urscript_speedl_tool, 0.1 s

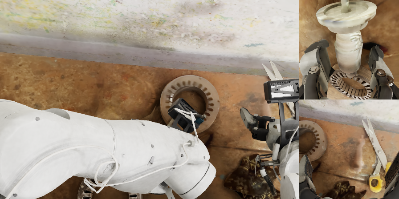R 246 846 257, -7 61 79, 100 -2 10, 120. L -3 969 187, -22 94 28, 72 34 -60, 58. Camera 1003, 0 95 30, 100 0 0

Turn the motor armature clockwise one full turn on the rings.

speedl(in_tool([0.000, 0.000, 0.000, 0.00, 0.00, 0.00]), a=5) # right
rq_move(0) # right
speedl(in_tool([0.000, 0.000, 0.000, 0.00, 0.00, 0.00]), a=5) # left
rq_move(191) # left
